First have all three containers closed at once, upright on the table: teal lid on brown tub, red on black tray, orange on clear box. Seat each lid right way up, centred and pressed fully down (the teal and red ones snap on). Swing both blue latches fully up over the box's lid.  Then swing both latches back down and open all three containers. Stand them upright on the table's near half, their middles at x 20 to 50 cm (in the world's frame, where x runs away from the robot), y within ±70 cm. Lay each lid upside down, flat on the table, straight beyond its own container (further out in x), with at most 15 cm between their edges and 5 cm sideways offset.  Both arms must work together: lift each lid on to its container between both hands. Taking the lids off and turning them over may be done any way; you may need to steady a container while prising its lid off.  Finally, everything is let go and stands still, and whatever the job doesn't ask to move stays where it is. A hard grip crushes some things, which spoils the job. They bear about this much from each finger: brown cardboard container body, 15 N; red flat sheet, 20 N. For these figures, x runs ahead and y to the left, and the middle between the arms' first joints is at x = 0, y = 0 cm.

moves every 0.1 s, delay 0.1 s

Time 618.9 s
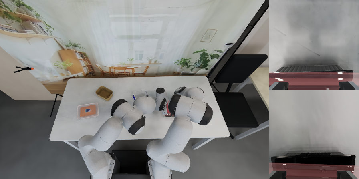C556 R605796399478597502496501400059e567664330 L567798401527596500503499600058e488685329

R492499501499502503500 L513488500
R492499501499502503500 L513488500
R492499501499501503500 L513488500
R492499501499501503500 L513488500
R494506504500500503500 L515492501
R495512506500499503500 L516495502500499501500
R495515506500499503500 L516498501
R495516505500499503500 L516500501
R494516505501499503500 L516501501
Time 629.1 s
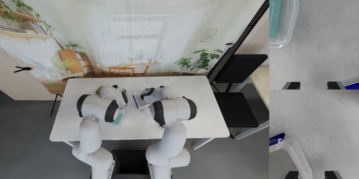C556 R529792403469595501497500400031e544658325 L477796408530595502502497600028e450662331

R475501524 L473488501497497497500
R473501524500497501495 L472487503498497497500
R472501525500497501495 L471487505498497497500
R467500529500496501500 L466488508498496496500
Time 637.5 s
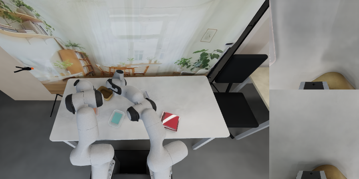C556 R438808453466593487532499405000e509725358 L400807439537592510468503595000e423683354

R514497478501521501500 L521504514503520501500
R520494469499523501500 L525505514502524500500
R522490463498523501500 L527507514502525499500
R522488461498522501500 L527509514502524499500
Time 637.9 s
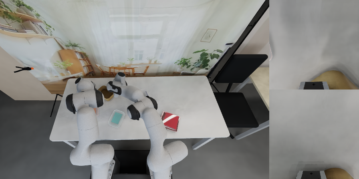C556 R440811453464593495516501401000e510718358 L402806440537593506481501598000e424683354

R518487463499519500500 L526510513502522499500
R515487465499516500500 L525510512502519499500
R511487469500514500500 L523510510501517498500
R508488473500512501500 L522510509501515498500
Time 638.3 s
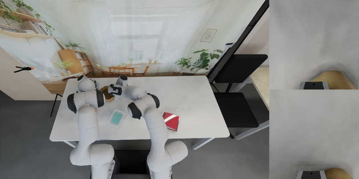C556 R446810446464593501496500400000e512705355 L407805442537593499502501600000e424685355

R506488476501511501500 L520510508501513498500
R505489479501511501500e493472483 L520510508501512498500
R504489481501510501500e491474483 L519510507501512498500
R502491484502507500500 L517511506501509498500
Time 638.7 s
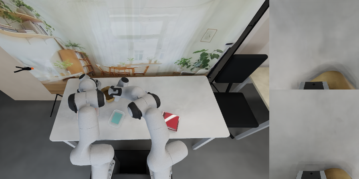C556 R449810442464593504486498401000e512699353 L409805443537593495511501599000e425686356

R500492487502504500500 L515513505501507498500
R500492490502503500500 L514513505501506498500
R500492492502502501500 L513512504501505498500
R499491493502502501500 L513511504501505498500
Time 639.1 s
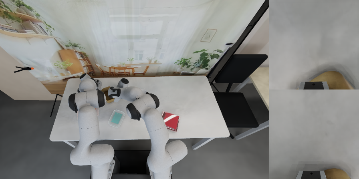C556 R449810440465593505483499401000e510698352 L410806444537593494515500599000e425687357

R499491493502502501500 L512510504501504498500
R499491493502502501500 L512510504501504498500
R499491493502502501500 L512510504501504498500
R499491493502502501500 L512510504501504498500
R499492493 L512510503501504498500
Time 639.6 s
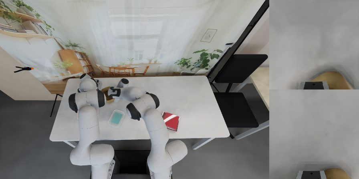C556 R449810440465593505482499402000e510697352 L410806444537593494515500599000e425687357

R499493494 L512509503501504498500
R499495496 L511508502500503498500
R500498497 L509506503
R503501497 L504505504
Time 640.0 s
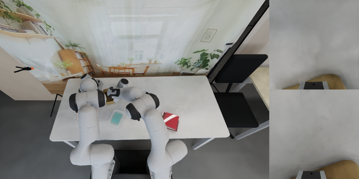C556 R448807439464593507481500402000e509695350 L413807444538592493517501599000e425688357

R506503498 L500504504
R507503498 L499504504
R507503498 L499504504
R507503498 L499504504
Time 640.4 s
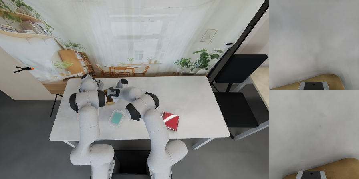C556 R447807439464593507481500402000e509695350 L413807444538592492518501598000e426688357

R506502499 L499504504
R506502499 L499504504
R506502499 L499503503
R506502499 L499502503
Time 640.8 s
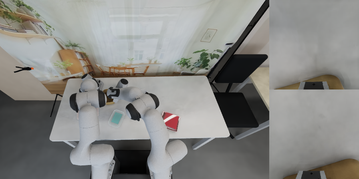C556 R447808439464593507481500402000e509695350 L413808444538592492518501598000e426689358

R506502499 L499501502
R505501499
R504500499
R502499499
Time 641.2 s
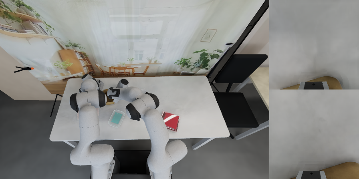C556 R449808439464593507480500402000e509695350 L413808445538592492519501598000e426690358

hold
hold
hold
hold
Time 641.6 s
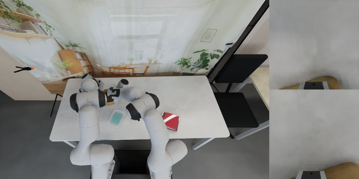C556 R449808438464593507480500402000e509695350 L413808445538592492519500598000e426690358

hold
hold
hold
hold
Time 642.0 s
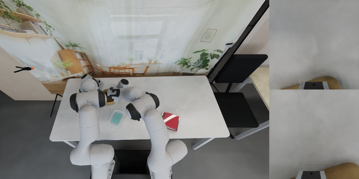C556 R449808438464593507481500402000e509695350 L413808445538592493518500598000e426690358

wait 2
R507500499 L492500501
R515500497 L485500502
R522500496 L478500504
R525499495 L474501505
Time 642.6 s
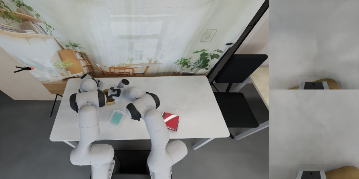C556 R451808438464593507481500402000e510694350 L411808445538592494518499598000e425690358

R521482493501498500505 L480485502500501500514
R515466491502496500505 L487469500499501500505
R509461487504491499506 L496465495
R506463482505486498506 L503464489499502501500
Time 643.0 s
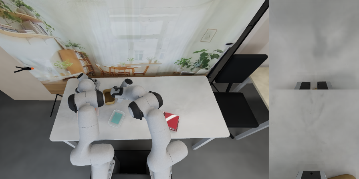C556 R458804438464593508483502401000e514689349 L404805447538592495517498598004e423690358

R506476477506481497507 L507473482498503502507
R507488475507477496507 L510483475497503503507
R509497475508475496509 L513490470497503503508
R509500477509475495508 L513493469498503503506
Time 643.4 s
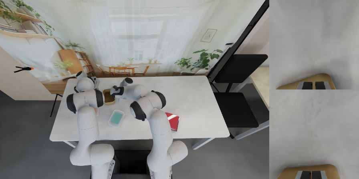C556 R458796432464593508502509400002e517681345 L405799445539592495518497598003e423685355

R509501478510475495507 L512493469499503504506
R508499478510474495500 L511493470499503504500
R507498478510474496506 L511492470499503505505
R507497478510474496505 L511492470500503505500
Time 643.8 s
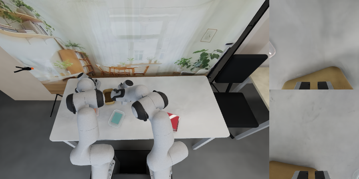C556 R460797426466594508528518406008e519678343 L409798439538592494520498598009e425681353

R508497479510474496507 L511492470500503505506
R508497479510474496505 L511493470500503505500
R507497479510474495506 L511493470500503505505
R507498479510474495505 L511493470500504505500
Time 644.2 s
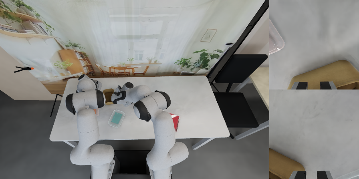C556 R462796420467594508552526419012e522674341 L412798434537593493521499598014e427677350

R507498479510474496507 L511493470500504504505
R507498479509474496506 L511492470500503504500
R508498479509474496507e507490491 L510492470500503504506
R508497480509474496505 L511492470500503505500
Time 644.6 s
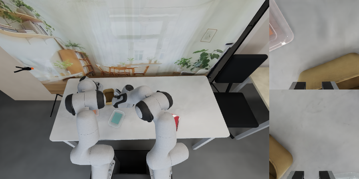C556 R463796413468594509573530438018e524672339 L414798428536593493523499597018e429673347

R507497480509474496506 L511493470500504505505
R506497480509474496505 L512493470500504505500
R506497480509474496507 L512493470500504504505
R506498480509473496505 L511493470501503504500
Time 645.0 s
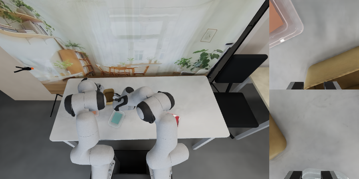C556 R465796407469595509587532463022e526669337 L417797423534594492525499597023e430670343

R507498480509473496507 L511493470501503504506
R507498481509474496505 L511492470501503504500
R507498481509474496507 L512492471501504504505
R506497481509474496505 L512492471501504504500
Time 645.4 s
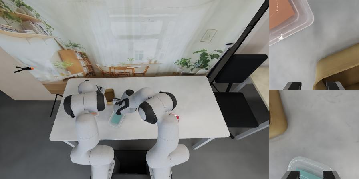C556 R466795401471595509595530491027e528667335 L420797417532594492527499596028e431667340

R506497480508474496507 L512493471501504504505
R506497480508474496505 L512493470500503504500
R506497481508473496506 L512493470500503504506
R506497481508473496505 L513493471501504504500
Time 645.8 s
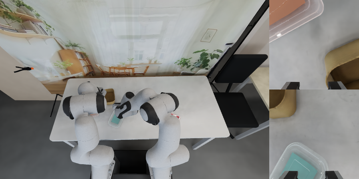C556 R467795395472596509595526519032e530665333 L423797411531595492528499596033e432664337

R506498482508474496507 L513493471501504504505
R506498482508474496506 L513493471501504504500
R506498481508474496507 L513493471501504504505
R506497481508474496505 L513493471501504504500
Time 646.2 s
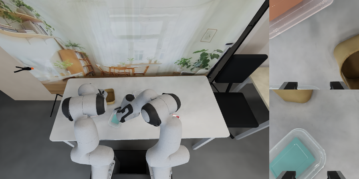C556 R469795389474596509587520546037e531663330 L426796405530595491530499595038e433661333

R506497481508473496506 L513493471501504504506
R506497482508473496505 L513493471501503504500
R506497482507473497507 L513494471501503504505
R506497482507474497505 L514494471501503504500
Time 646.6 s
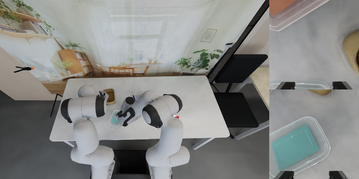C556 R470795383475596509571512569042e532661328 L428796400528596491532499595043e434659329

R506499483507475497506 L514495471501503504505
R505500485506477497505 L513495473501503504500
R503500488505482497505 L510496477501502503500
R502502492504487498505 L508498481501502503500
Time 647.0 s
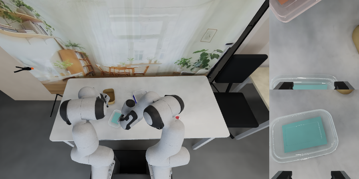C556 R472795377476597508554506584045e534659326 L431796395527596491534499594047e435657326

R501504495503490499505 L507500484501502503500
R501506496503491499500 L507502486501502503500
R501508497503492499500 L507504487501502503500
R500510498502492499500 L507505488
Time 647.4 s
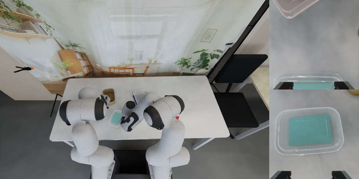C556 R473795374477597509542502591048e534659325 L432797391525596491535500594047e435657325

R498509498502494499500 L507504489
R497507500501496500500 L506503491
R496506501 L505502492
R496505502 L505501493
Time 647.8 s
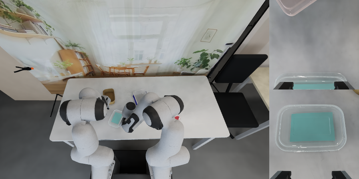C556 R474796373478597509537500593048e533659325 L432798390524597491535500594047e435657325

R496505502 L505501494
R497505502 L505501494
R497505502 L505501494
R497505502 L505501494
R496505503 L505501494
R496505503 L504500494
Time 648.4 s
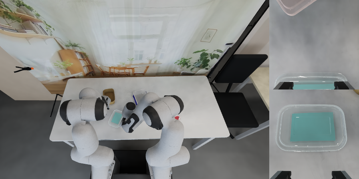C556 R474796373477597509537500593048e533659326 L433798390524597491535500593047e435657325

R496505502 L503499496
R496505502 L501498498
R496505502 L501497499
R496505502 L501497499
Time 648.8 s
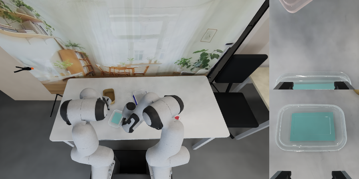C556 R474797373477597509536500593048e533659326 L433799389523597491536500593047e436657325

R496504502 L501497499
R496504502 L501497499
R496503503 L501497499
R496503503 L501497499
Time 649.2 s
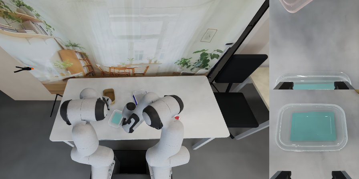C556 R474797373477597509536500593048e533659326 L433799388523597491536500593047e436657325

R496502503 L500497499
R495502503 L500498500
R495502503
R495502503
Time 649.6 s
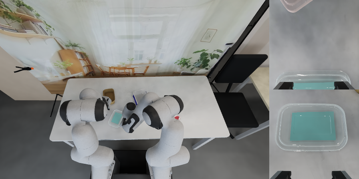C556 R474797373477597509536500593048e532660326 L434798388523597492536499593047e436656324

R496502503
R496502503
R496502503
R496502503
R496515503 L500513500
R496526502 L500524500
R495527502 L500526500
R494528501 L499531500
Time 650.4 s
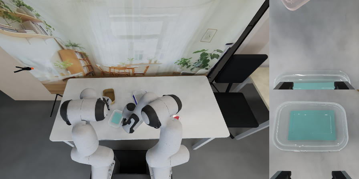C556 R474800373477597510535499594048e530661328 L434800388524597493535498594047e436657325

R494526503 L497530502
R494523504 L496529505
R494521504 L496526507
R494517504 L497522508
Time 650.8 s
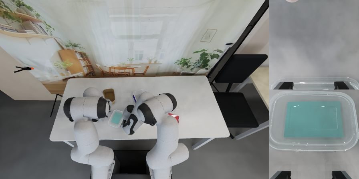C556 R474807373477597509535500594048e526666333 L435806386523597492535499594047e437660330

R494514504 L498520508
R494512504 L499518507
R494511505 L499518507
R494509504 L498516507
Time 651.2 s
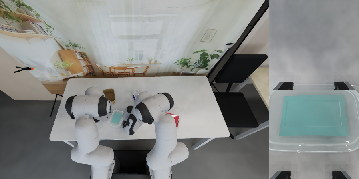C556 R473811373477597509535500594048e524669336 L435810386523597492535500594047e437662334

R494508504 L498515507
R495507503 L497514507
R495507503 L497513507
R496505503 L497511507
